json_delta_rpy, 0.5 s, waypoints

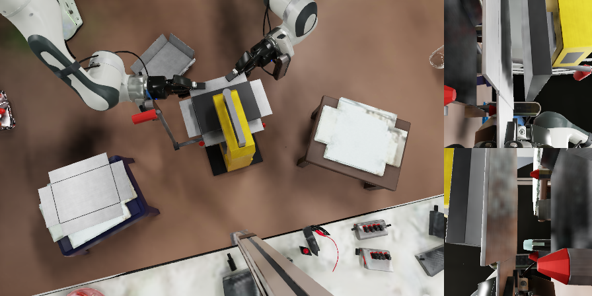R 480 -19 207, 22 98 4, 2 3 -100, 3. L 472 76 207, 43 -90 3, -5 1 100, 3. Camera 872 -43 1078, -20 5 -98, 23 97 0

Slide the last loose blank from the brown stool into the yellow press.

{"right": {"position": {"x": 9.0, "y": 0.7, "z": -11.1}, "rotation": {"roll": -1.8, "pitch": 0.6, "yaw": 0.2}, "grip": 0.01}, "left": {"position": {"x": 8.6, "y": -1.2, "z": -11.7}, "rotation": {"roll": 0.3, "pitch": 0.9, "yaw": -0.7}, "grip": 0.00}}
